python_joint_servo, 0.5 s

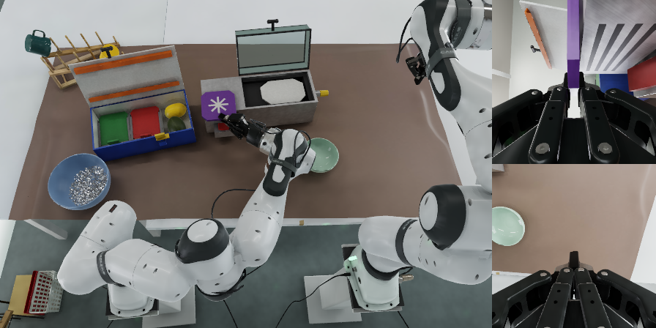R joints -8 -23 -2 -112 -1 89 -13, 418 -476 376, 0 -1 -100, 9 -100 1, 0. L joints 60 -69 -111 -104 23 101 -26, 456 93 142, 52 85 0, 0 1 -100, 10. Camera -230 27 1163, 44 -1 -90, -2 -100 0
right.servo_j([-0.140, -0.401, -0.031, -1.959, -0.024, 1.557, -0.230])
right.gripper.move(0.000)
left.servo_j([1.044, -1.196, -1.936, -1.810, 0.400, 1.756, -0.449])
left.gripper.move(0.010)

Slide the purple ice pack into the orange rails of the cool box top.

left.servo_j([0.859, -0.986, -1.728, -2.063, 0.479, 1.932, -0.379])
left.gripper.move(0.000)
